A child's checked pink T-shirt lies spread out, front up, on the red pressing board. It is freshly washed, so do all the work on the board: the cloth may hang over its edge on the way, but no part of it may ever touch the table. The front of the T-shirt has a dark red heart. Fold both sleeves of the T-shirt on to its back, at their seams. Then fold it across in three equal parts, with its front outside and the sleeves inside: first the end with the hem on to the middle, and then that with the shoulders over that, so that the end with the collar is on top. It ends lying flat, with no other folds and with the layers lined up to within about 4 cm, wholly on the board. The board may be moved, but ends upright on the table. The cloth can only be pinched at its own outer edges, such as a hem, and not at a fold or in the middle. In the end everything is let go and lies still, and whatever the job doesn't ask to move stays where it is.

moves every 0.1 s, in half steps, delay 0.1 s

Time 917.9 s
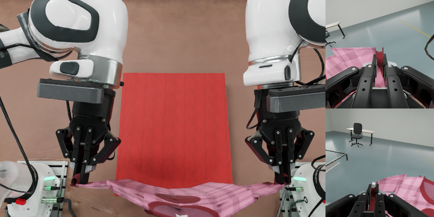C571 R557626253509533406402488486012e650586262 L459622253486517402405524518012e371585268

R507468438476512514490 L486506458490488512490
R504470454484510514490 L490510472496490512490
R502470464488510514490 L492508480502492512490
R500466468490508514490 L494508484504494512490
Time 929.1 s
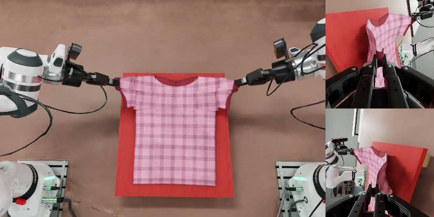C571 R562707344412546492545588515012e640586274 L459707345586551499549417473011e372586271

R486532516480508464490 L516536528486494538490
R486534514482508464490 L516534526488492536490
R486534514484508464490 L518532526490492534490
R486532514486508464490 L518532524492494534490
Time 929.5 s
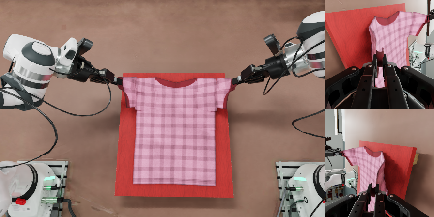C571 R561711346421560489559580509012e638586274 L460711348576565496562425478011e376586273

R486532514486508464490 L518532524492494534490
R486530514488508464490 L518530524494494534490
R486530516488508464490 L520530526496492534490
R486526516490508466490 L520526524496492532490
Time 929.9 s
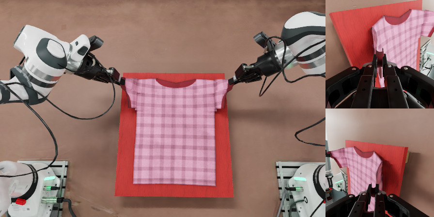C571 R559715347432572487572569505012e635586275 L462715349565576494574435481011e381586275

R486524514490510466490 L520524522496492532490
R486522514492510466490 L520518522498492532490
R484518512494510466490 L520516522500492532490
R474508512496506466490 L530506520500496530490
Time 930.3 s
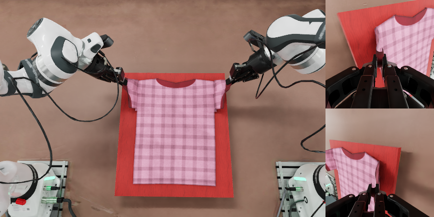C571 R558718349445582484583556503012e631587277 L463719350552585492583447482011e385587277

R466500510500504468490 L540500518500500530490
R456496512500502468490 L550496517500502532490
R450496509502502466490 L556494515498504534490
R446500509500500466490 L560498511496504534490
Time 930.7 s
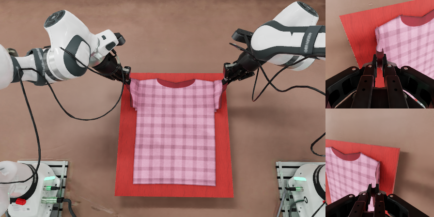C571 R554718349460590483591541506012e627588279 L467719351537592490590462479011e390588278

R444502509500500466490 L564500511496504534490
R442508507498498466490 L564508513494502534490
R442514509496498466490 L566514513492502534490
R442520509494498470490 L566522513490502532490
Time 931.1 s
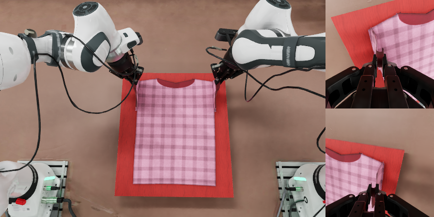C571 R547718349478596481596525511012e621590282 L474719351520597486594477475011e398591282

R442524511494498472490 L566526515490502530490
R446530511492498476490 L562532515490500526490
R448534511492498480490 L560536515488498522490
R452538509492500484490 L554540515488498518490
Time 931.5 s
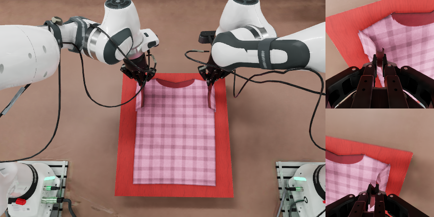C571 R541723350490597476598514515012e612594288 L480723351507597478596487474011e408596287

R456540510490500488490 L548542515486496516490
R464540508490502490490 L544542512486494512490
R468536508490502492490 L540540510486492508490
R474528506492502496490 L536530508488490504490
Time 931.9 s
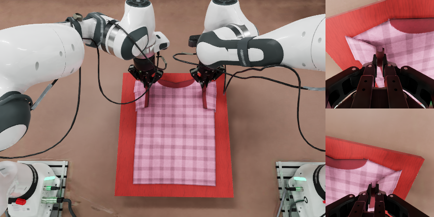C571 R537730350497595470598509518012e604600294 L483731352499596472596493473011e417603292

R476518504494504498490 L536520504488488500490
R480506504496504500490 L534508502492488498490
R482494502498506502490 L532498500494490496490
R484488500498506502529 L530492498496490496528
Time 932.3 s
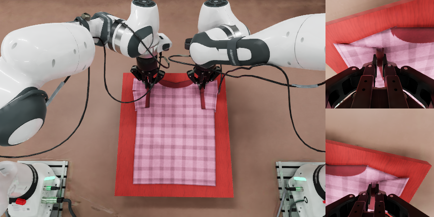C571 R536734351499595468598507518012e601603297 L484734353498595468597494475011e420607296

R484486498498506504529 L530490496498492496528
R484488498498506504529 L528492494498492496528
R484488498500506504516 L528492494498492496519
R486490496500506502500 L524494496498492498507
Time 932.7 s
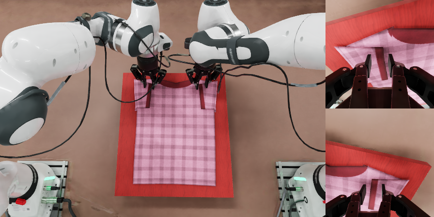C571 R536733352499595468598507518040e601604297 L486734352499595468597492476039e420607296

R488492494 L516496498
R492494494 L508500500
R496494496
R498496496
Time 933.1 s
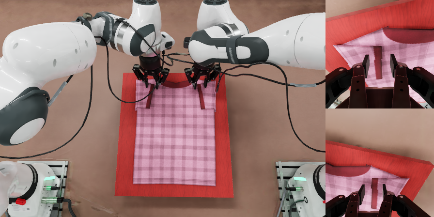C571 R534733351497595468598508516040e601604297 L488733352501594467597492479039e421607296

R500496498
R500496498
R500496498
R500496498
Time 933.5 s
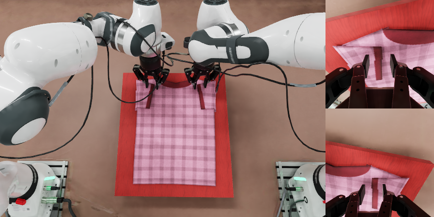C571 R534733351497595468598508515040e601604297 L488733352501594467597492479039e421608296

R502496498
R502496498
R504498500
R504500500
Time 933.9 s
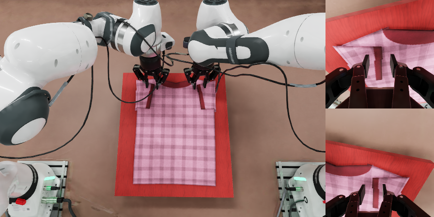C571 R533732351497595468598508515040e601603297 L488733352501594467597492479039e421608296

R506500500
R506502498
R504502498
R504502498
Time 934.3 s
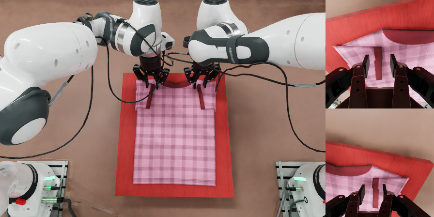C571 R534732351497595468598508515040e601603297 L488733352501594467597492479039e421608296

R504502496
R504502496
R504502498
hold
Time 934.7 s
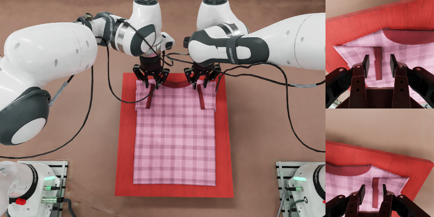C571 R534732351497595468599508515040e601603297 L488733352501594467597492479039e421608296

hold
hold
hold
hold
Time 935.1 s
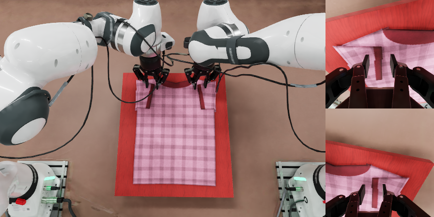C571 R534732351497595468599508515040e601603296 L488733352501594467597492479039e421608296

hold
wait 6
R502476494 L496474494
R506452488 L492450486
R521430450500484506500 L477428450500516494500
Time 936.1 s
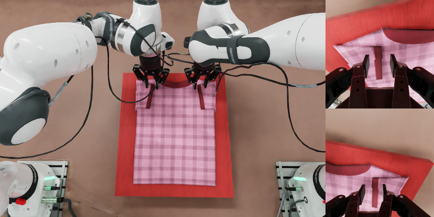C571 R534731351497595468598509515040e603601295 L488732352501594467597492479039e419606295

R535416412500468510500 L461418416502530490500
R547428368504444516520 L443430371504554482520
R554442339506428522520 L430448341506570478520
R552464325512418524519 L432470325512582474520
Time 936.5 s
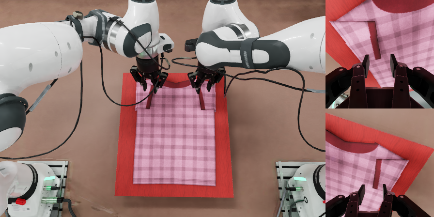C571 R537720336496594466592517535055e611594286 L485720338501594465590484460052e411598287

R548482324518414524505 L436486321518586472508
R540496326524414522500 L444498321524588472500
R532502328528414522500 L450504323528588474500
R522506330532414518500 L460510326532586476500
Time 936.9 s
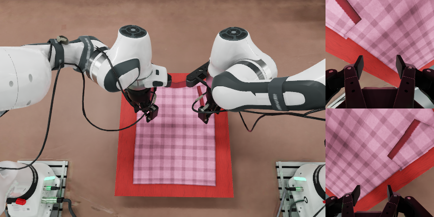C571 R541719308497596472567523571060e624587272 L479719310500596471564478426059e397589274

R514506332534414516500 L466512326534586478500
R504510332536418512500 L476516328536582482500
R496512336536420510500 L484520332538580486500
R488516352532432506500 L494522350536568488500
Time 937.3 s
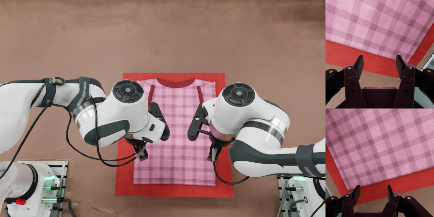C571 R542722280500599487530513595060e632585261 L476722281498599485526486405059e386586264

R479518368528446504500 L501524368532556490500
R475518404520466502500 L507524404524538492500
R471516430514480502500 L511522432518524494500
R474512464508490500500 L510516470512514494500
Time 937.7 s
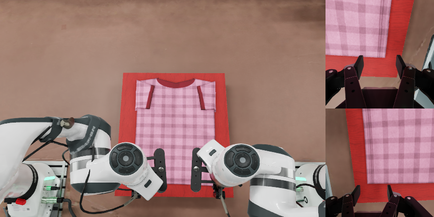C571 R542725261500600498506502600060e634585256 L476725261498600497504497400059e384586260

R476510484 L510512492508508496500
R478510496 L508512504506504496500
R476508498 L508510508506504496500
R476508498 L508510508506504496500
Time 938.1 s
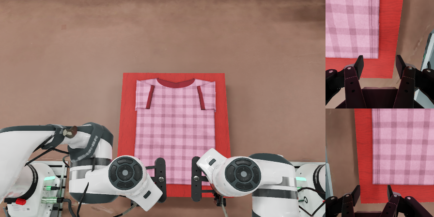C571 R541725259499600500504500600060e633585256 L476725259498600498502498400059e384586259

R478506496 L508508508506504496500
R480504496 L506508506
R484502496 L504506504
R492500500 L502504502
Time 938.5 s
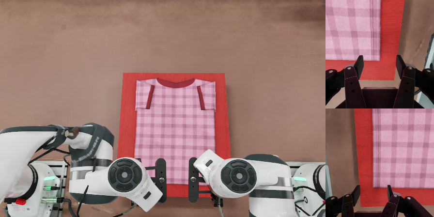C571 R539726258500600500504500600060e631585257 L477726260500600500500500400059e385586259

hold
R504496504
R506496504
R506496504
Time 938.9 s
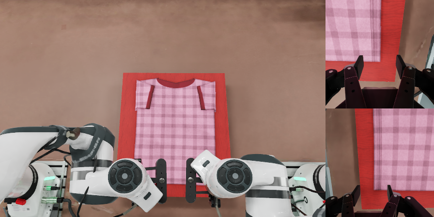C571 R538727258500600500504500600060e629586257 L478727260500600500500500400059e385586259

R506496504
R506496504
R506496502
R506496502
R506496502
R502510504 L498514500
R498526506 L498528500
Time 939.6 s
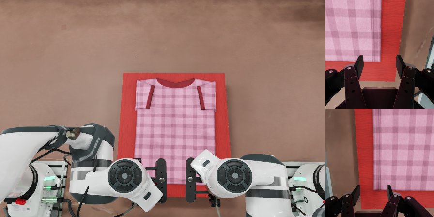C571 R538727259500600500504500600060e629586257 L478727260500600500500500400059e386586259

R496538506 L498542500
R492552502 L498550500
R490556498 L500546500
R490554494 L500540500
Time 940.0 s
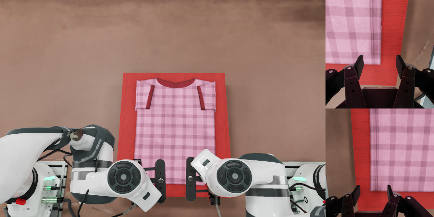C571 R538730260500600502504498600060e626586258 L477732260501600501500501400059e389586260

R492546492 L502528500
R492536492 L502520500
R492526494 L502512500
R492520494 L502508500
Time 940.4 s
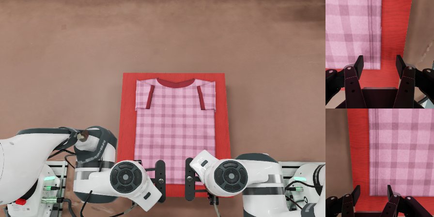C571 R538734260500600501504499600060e622586260 L477736260500600500500500400059e393587260

R492518494498500502460 L502506500500498500460
R492516494498500502460 L502504502500498500460
R492516494498502502460 L502504502500500500460
R492518494498502502460 L500504502500500500460
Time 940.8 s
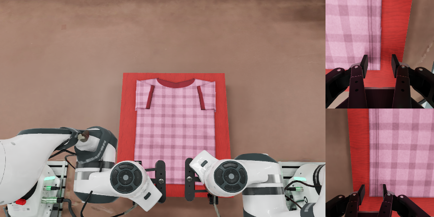C571 R538734260500600501504499600025e622587260 L477736260501600501501501400029e393587261

R494516496498502500475 L500504500500500500471
R498514496498500500484 L500504500500500502480
R498508498498500500489 L500502500500500502488
R496500500498500500489 L502500500500500500488
